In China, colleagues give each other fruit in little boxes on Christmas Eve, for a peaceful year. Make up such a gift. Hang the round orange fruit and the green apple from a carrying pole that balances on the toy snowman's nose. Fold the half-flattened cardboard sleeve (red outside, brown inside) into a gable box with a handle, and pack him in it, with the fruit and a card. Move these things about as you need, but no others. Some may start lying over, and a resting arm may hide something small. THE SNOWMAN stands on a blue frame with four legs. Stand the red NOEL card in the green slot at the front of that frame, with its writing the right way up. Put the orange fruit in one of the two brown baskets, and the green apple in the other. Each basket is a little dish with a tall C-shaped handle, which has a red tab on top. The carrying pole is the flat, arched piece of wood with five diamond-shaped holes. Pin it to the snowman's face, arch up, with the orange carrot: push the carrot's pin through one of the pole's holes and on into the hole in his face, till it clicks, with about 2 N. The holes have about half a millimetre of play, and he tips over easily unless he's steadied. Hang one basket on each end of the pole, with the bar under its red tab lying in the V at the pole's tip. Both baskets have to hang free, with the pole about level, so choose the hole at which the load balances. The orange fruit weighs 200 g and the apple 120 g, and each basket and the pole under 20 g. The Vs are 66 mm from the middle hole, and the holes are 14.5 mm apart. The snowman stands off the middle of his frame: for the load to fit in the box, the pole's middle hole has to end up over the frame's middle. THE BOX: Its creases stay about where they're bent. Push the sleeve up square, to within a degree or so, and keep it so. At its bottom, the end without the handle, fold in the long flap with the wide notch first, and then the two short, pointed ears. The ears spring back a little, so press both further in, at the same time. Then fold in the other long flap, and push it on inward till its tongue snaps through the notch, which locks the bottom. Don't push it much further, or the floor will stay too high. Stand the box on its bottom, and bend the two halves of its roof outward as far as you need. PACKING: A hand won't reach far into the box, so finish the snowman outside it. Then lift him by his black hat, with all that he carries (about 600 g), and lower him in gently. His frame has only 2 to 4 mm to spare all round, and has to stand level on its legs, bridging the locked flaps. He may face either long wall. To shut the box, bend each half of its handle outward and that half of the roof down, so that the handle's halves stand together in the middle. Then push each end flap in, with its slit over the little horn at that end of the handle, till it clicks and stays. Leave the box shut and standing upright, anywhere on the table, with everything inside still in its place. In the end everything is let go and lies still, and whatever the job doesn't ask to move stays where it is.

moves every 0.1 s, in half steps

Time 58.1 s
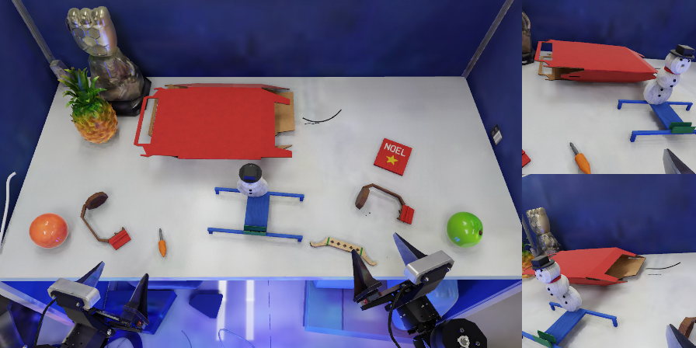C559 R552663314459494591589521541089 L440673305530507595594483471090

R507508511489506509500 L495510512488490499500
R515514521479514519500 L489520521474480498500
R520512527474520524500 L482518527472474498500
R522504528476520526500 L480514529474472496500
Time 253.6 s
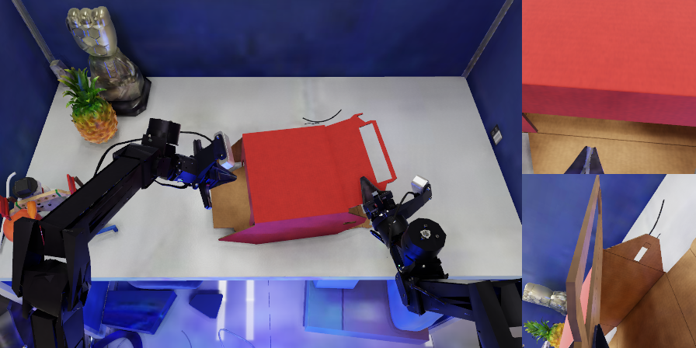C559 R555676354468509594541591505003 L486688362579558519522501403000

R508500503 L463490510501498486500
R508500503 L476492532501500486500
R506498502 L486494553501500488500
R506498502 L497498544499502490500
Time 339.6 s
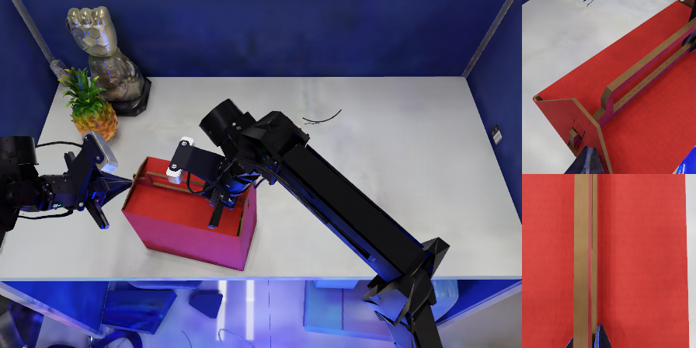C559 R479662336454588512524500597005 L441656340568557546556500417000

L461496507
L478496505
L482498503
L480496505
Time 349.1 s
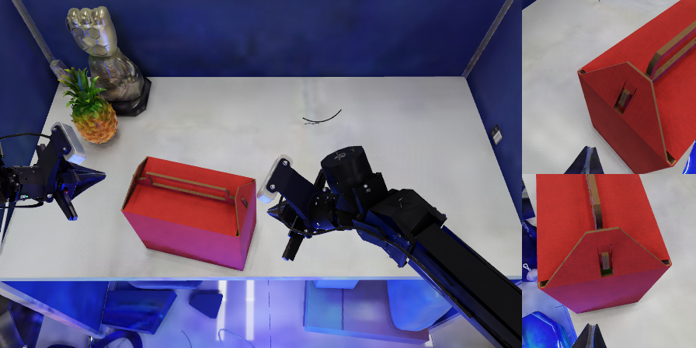C559 R506655325431565531541500591000 L429655343568557546556500417000

R492484499504496504500
R492484499506496504500
R492484499506496506500
R492484499504496504500
R492484499504496504500
R492484499504496504500
R492486499504496504500
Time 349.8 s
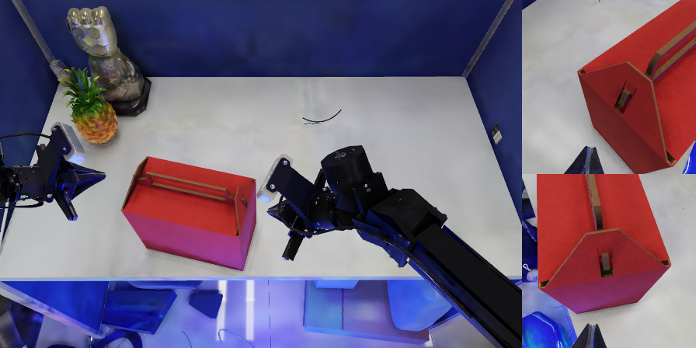C559 R506655325431565531541500591000 L429655343568557546556500417000

R492486499504496504500
R492486499504496504500
R492486499504496504500
R494488500504496504500
R496492500
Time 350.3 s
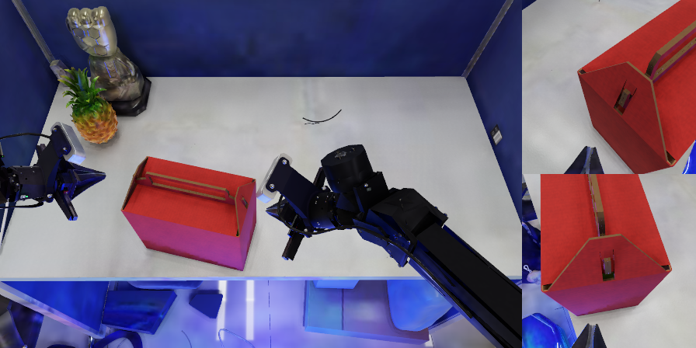C559 R505654325430564531540500592000 L429655343568557546556500417000

R496494500
R498494500
R498496500
R498496500
R498496500
R498496500
R498496500
R498496500
hold
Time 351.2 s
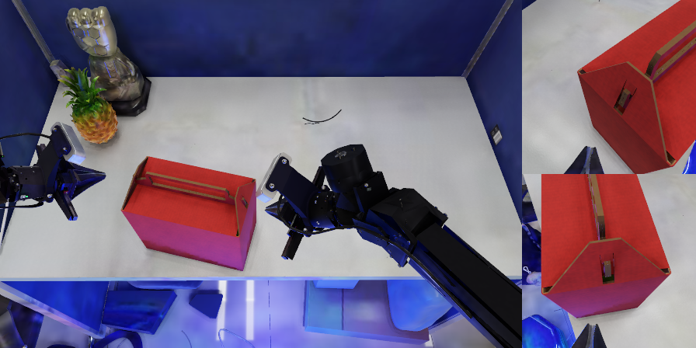C559 R505654325429564531540499592000 L429655343568557546556500417000

hold
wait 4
R517478493500500500540 L487478491498500500540
R531456488500500500540 L473458482498500500540
R537440482500500500540 L466448474500500500540
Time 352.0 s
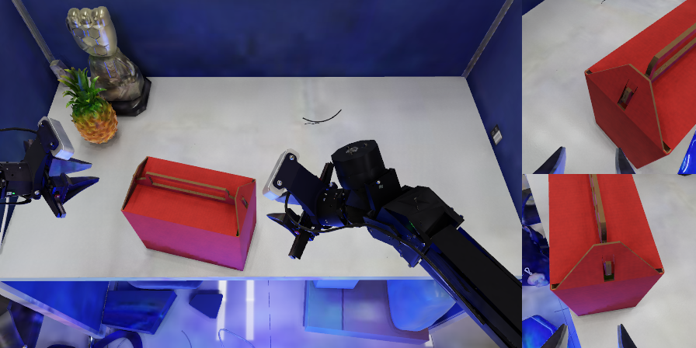C559 R508647324428562532539498592036 L426649341567558546556501417037

R537444480498500500540 L468448472498502498540
R525472486496500498540 L481470481498502498540
R513494493496500498530 L497492488498502498530
R504506496496500498514 L502502494498502500514
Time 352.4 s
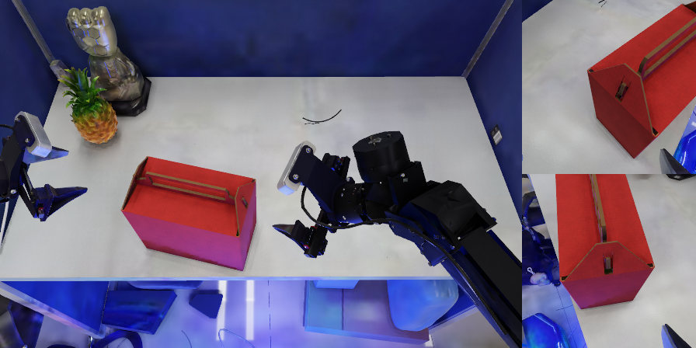C559 R512641322428562532540499592085 L422644339568557546556500417087

R502504500498500498505
hold
hold
hold
hold
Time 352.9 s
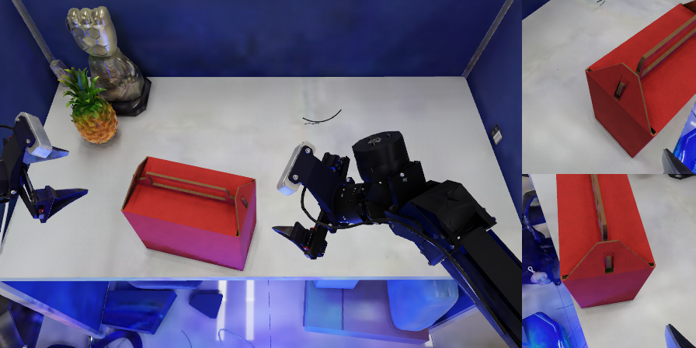C559 R512642322429563531539499592088 L422644338568558545555500417088

hold
hold
hold
hold
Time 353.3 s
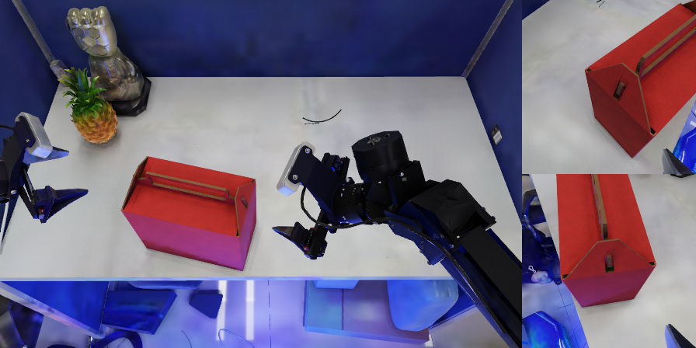C559 R512642322429563531539499592088 L422644338568558545555500417088

hold
hold
hold
hold
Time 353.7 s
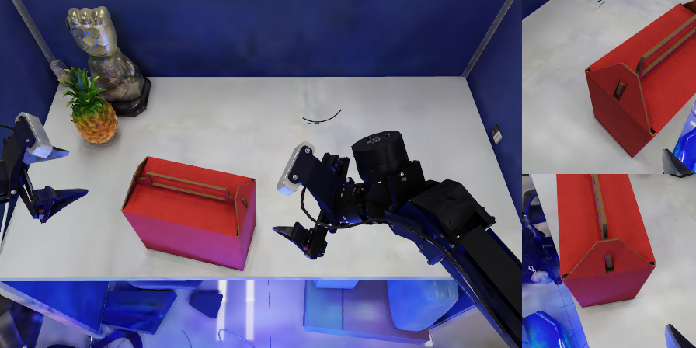C559 R512642322429563531539499592088 L422644338568558545555500417088

hold
hold
hold
hold
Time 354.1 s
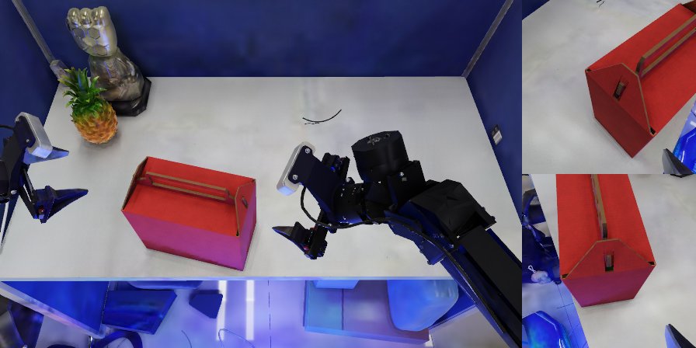C559 R512642322429563531539499592088 L422644338568558545555500417088

hold
hold
hold
hold
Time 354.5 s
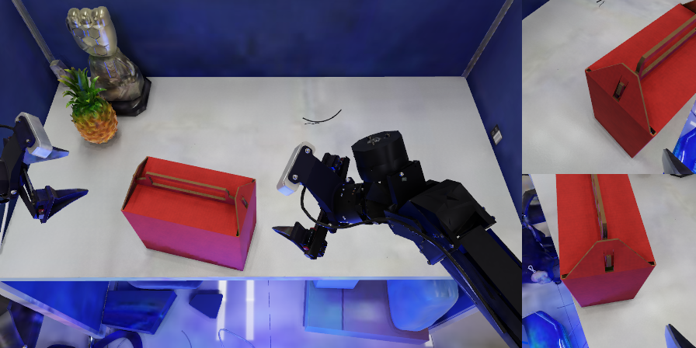C559 R512642322429563531539499592088 L422644338568558545555500417088

done
